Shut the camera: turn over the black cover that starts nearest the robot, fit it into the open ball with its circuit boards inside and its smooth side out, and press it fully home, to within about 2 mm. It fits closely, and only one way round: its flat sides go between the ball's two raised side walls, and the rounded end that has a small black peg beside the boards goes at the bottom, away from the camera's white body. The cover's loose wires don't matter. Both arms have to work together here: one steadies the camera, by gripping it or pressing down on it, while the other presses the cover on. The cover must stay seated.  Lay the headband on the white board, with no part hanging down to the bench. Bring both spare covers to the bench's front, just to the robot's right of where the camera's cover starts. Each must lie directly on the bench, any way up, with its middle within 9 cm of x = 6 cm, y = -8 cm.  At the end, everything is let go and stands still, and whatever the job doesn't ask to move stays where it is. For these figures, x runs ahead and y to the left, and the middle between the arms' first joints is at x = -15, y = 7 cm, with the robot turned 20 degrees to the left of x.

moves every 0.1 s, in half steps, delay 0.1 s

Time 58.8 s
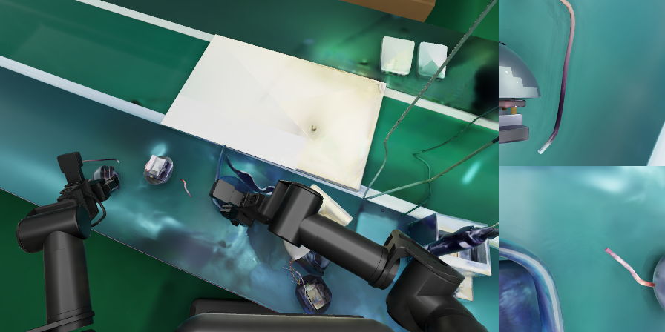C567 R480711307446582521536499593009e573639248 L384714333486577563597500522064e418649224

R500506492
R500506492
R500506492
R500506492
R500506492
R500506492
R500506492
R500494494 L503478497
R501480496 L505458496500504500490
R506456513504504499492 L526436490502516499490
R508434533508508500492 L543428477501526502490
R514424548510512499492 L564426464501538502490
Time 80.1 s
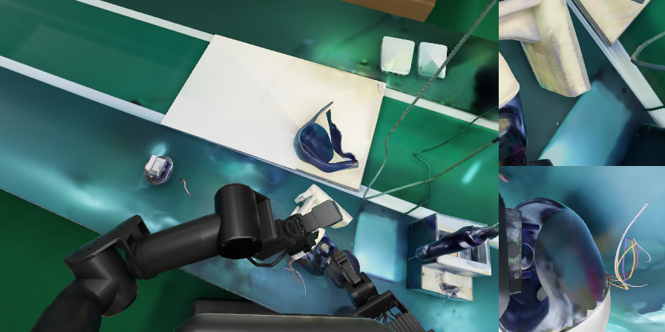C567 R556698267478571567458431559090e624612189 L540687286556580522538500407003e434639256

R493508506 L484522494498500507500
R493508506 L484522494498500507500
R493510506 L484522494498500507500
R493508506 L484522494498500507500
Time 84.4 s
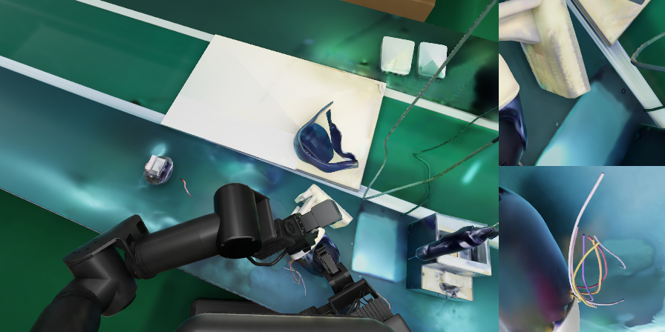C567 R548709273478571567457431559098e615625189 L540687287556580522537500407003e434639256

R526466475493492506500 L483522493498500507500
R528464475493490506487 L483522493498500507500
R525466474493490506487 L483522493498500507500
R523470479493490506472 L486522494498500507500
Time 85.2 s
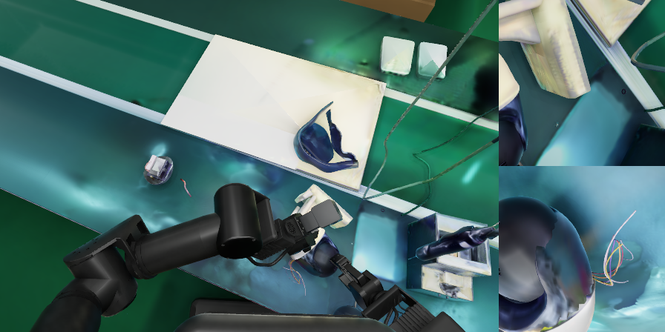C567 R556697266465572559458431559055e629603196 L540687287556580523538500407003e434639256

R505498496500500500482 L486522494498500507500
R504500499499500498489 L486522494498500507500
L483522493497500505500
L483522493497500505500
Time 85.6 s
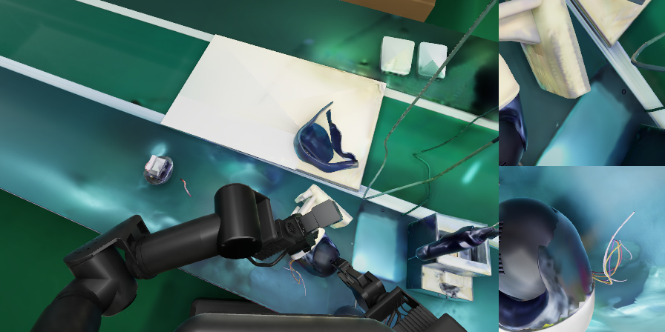C567 R556696265465573559457431559031e630601197 L540687287556580523538500407003e434639256

L484522494498500507500
L484522494498500507500
L485522492498500507500
L485522492498500507500
L484522494498500507500
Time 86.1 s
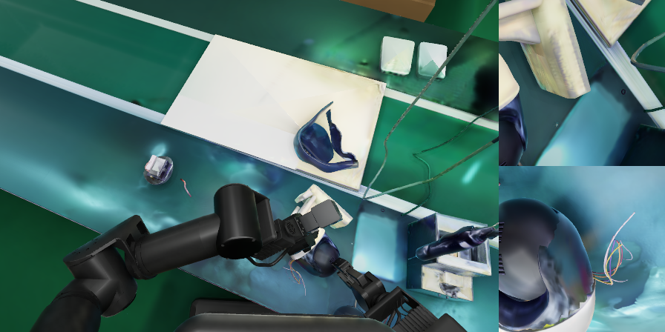C567 R556696265465573559457431559031e630601197 L540687287556580523538500407003e434639256

L484522494498500507500
L485522492498500507500
R499504502 L483522493498500507500
R495508506 L484522494498500507500
R495508506 L486522494497500505500
R495506504 L483522493497500505500
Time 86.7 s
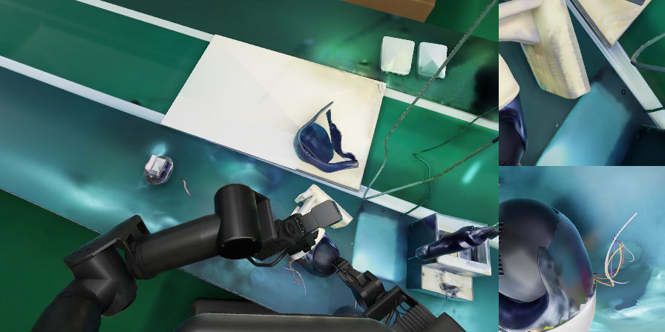C567 R556697266465573559457432559031e629602196 L540687287556580523538500407003e434639256

R494506502 L484522494498500507500
R494506502 L483522493498500507500
R496504501 L483522493498500507500
R496504501 L483522493498500507500
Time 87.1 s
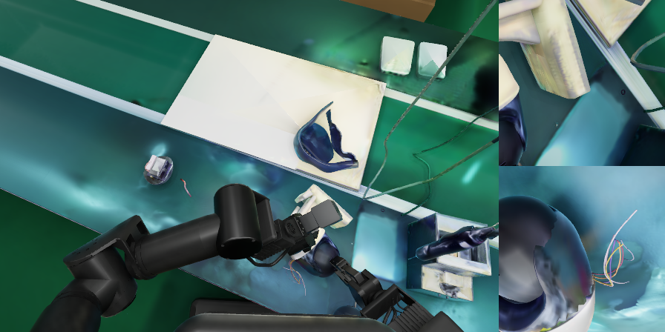C567 R555698266465573559457431559031e629604195 L540687287556580523538500407003e434639256

R496504499 L483522493498500507500
R496504499 L483522493498500507500
R496504499 L483522493496500507500
R496504501 L485522492496500507500
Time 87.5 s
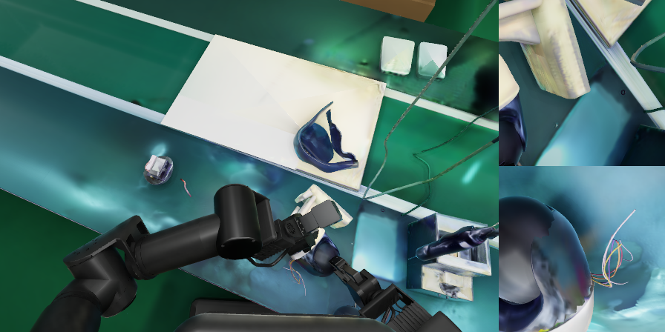C567 R555698267465573559457432559031e628605195 L540687287556580523538500407003e434639256

R496502501 L486522494498500507500
R496502501 L484522494498502507500
R494504500 L483522493497502505500
R494504500 L484522494497500505500
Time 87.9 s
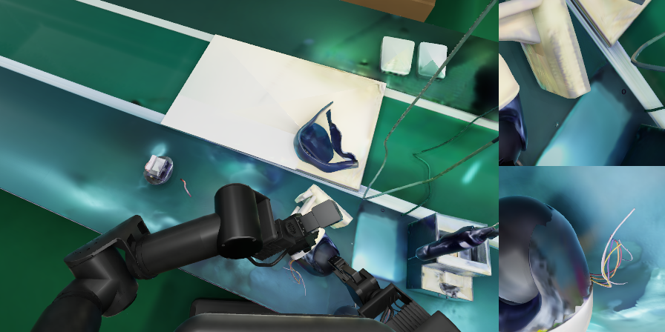C567 R554699267466573559457432559031e628606195 L540687287556580523538500407003e434639256

R494502500 L484522494498500507500
R496502499 L483522493498500507500
R494504500 L483522493498500507500
R494504500 L484522494498500507500
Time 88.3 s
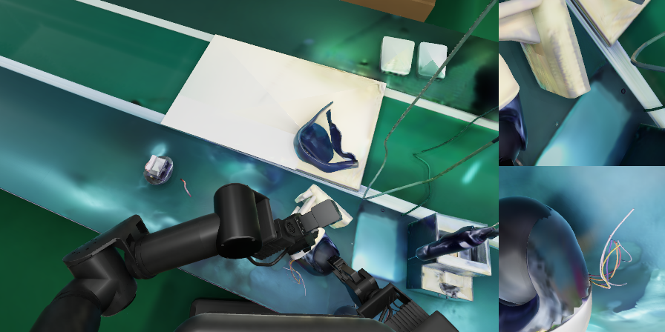C567 R554699267466573559457432559031e627607194 L540687287556580522537500407003e434639256

R500500500 L484522494498500507500
R500500500500500500500 L484522494498500507500
L484522494498500507500
L484522494498500507500
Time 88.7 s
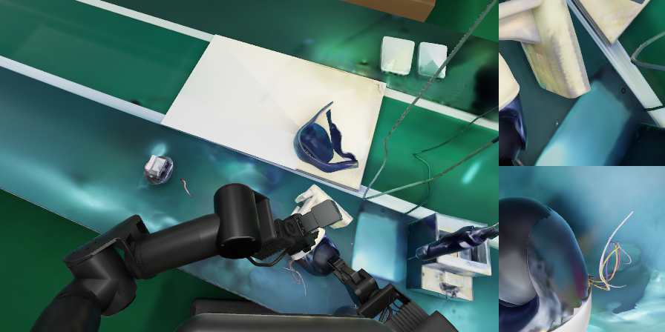C567 R554699267466573559456432559031e627607194 L540687286556580522537500407003e434639256

R499498498 L476502497498498507500
R501496498 L468482497498498507500
R505488488 L446468508499494502506
R509480483 L432460525502488499506e441486499
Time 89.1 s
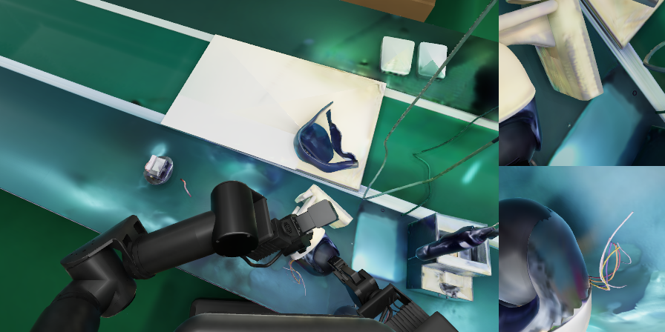C567 R554699266466573559457432559031e628605195 L535685286553582522539500408004e431639256

R515474479 L404470535504480499513e420482491
R520470477 L392474543504478499511
R522470477 L376486546504474499518
R522474477 L372494547504472499513
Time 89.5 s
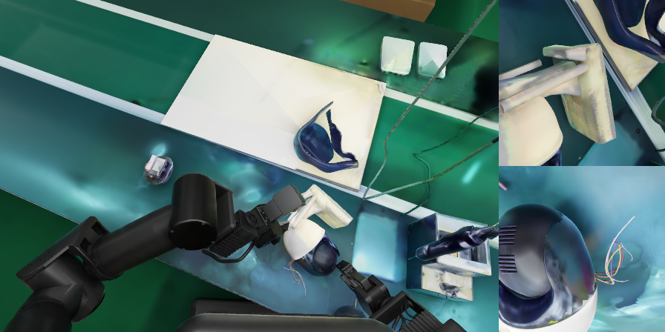C567 R558693263466573560457432559031e631596199 L516679293550581530550501414018e417636253

R522472477 L365498545502472501518
R524470474 L367496544502474499513
R527470471 L368500546502474499519
R529470472 L366506547502472501513
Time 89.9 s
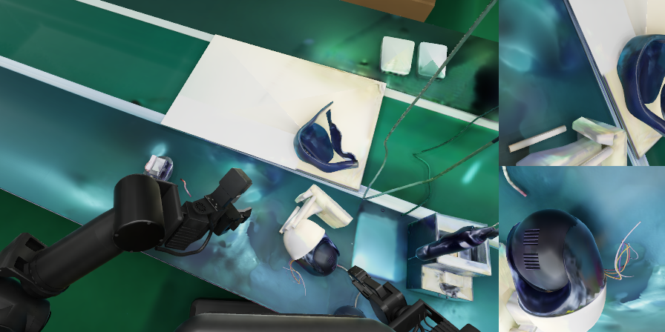C567 R563687259466572560457431559031e633583208 L491678303545580541566501425039e398629244

R532470474 L368510548502472501510
R532468476 L368516548502474501505
R533470478 L369526552502474501500
R532470482 L369532552502474501500e471476459
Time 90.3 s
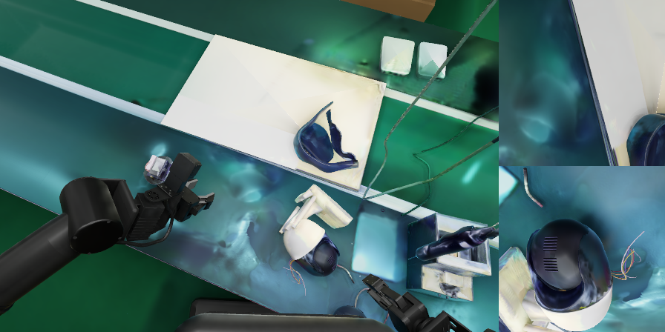C567 R569681254466573560457431559031e632569218 L466679313537578550579502439052e385620235

R534470481 L371536551500474500500e481486464
R533468479 L375538550500474500500
R533468479 L378536552501474502500
R532470480 L383532550502476499500
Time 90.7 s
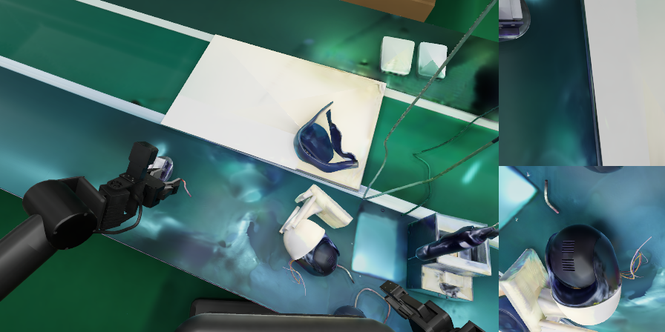C567 R576675250466573560457431559031e629558224 L441686325528577557589502454052e381616229

R523482487 L403524544502480499500
R512490492 L417522536500482500500
R503496497 L458510521500490500500
L486500508
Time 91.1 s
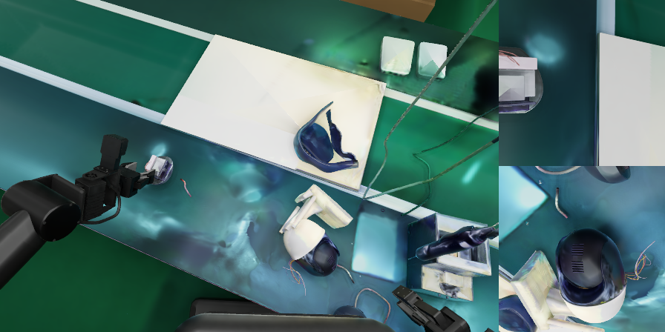C567 R580671248466573559456432559031e626551225 L423691332520577561594502466052e380616228

L501496504
Le503508495
hold
L504500499
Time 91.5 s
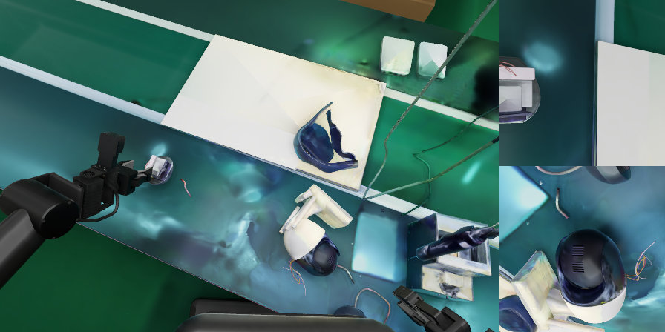C567 R580671248466573559456432559031e626551226 L422691334519577561594503467052e381617228

hold
hold
hold
hold
hold
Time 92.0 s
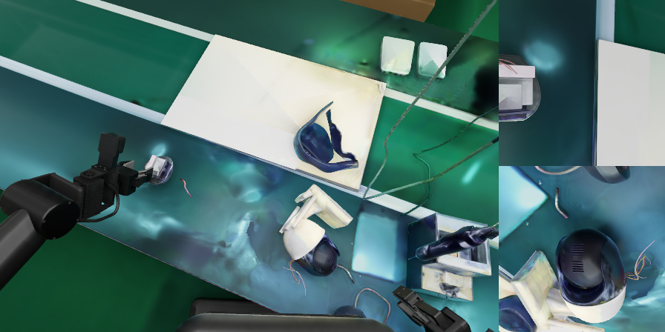C567 R580671248466573559457432559031e626551226 L422691333520577561594502467052e381617228

hold
L508516512501500498500
L518532526
L522546531501500496500
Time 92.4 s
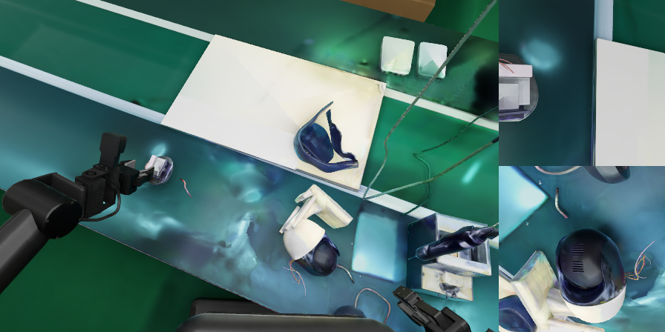C567 R580671248466573559457432559031e626551226 L423693335520576561594502466052e383619229

L522548533
L515548529501500498500
L516544526
L510536518
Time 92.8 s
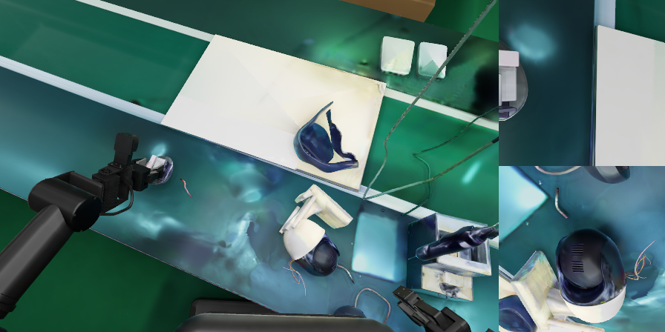C567 R580671248466573559457432559031e626551226 L426702341522576562594501466052e389626233

L506528513
L500514508501500498460
L501504504501500498460
L498500501500500500460
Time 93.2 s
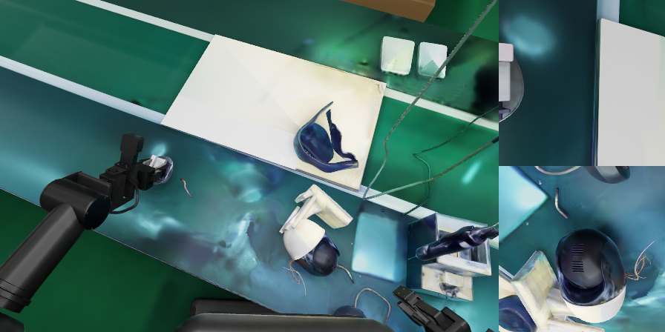C567 R580671248466573559457432559031e626551226 L428707343523575562594500465034e392629235

L498502501500500500475
L498502501500500500475
L498502501500498500475
hold
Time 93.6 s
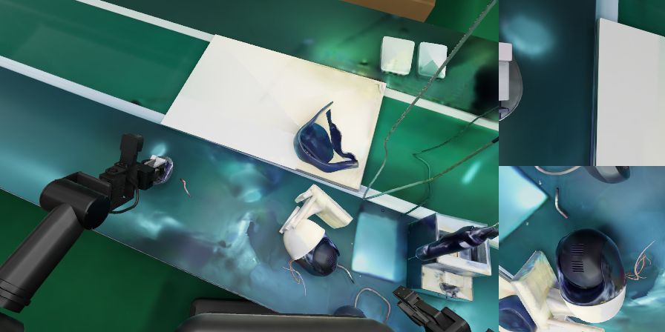C567 R580671248466573559457432559031e626551226 L428706343523575562594500465026e392629235

hold
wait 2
L501480498500502500490
L505460496
L524444482501514502490
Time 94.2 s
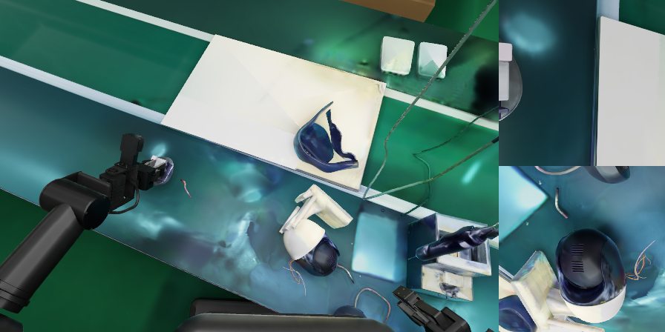C567 R580671248466573559457432559031e626551226 L429705342523575562594499465026e391628235

L540442467502526501490
L561446446502536499490
L572454432500540500490
L583460423499548502490
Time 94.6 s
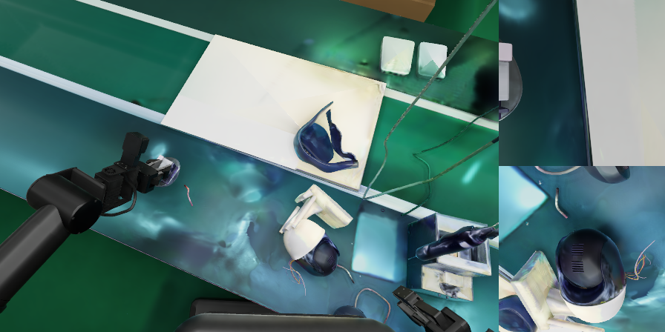C567 R580671248466573559457432559031e626551226 L439694334535574557585499448026e385622233

L590464417501554502490
L594464415500554500490e488484493
L595464415500554500490e493492498
L597468414502554499490
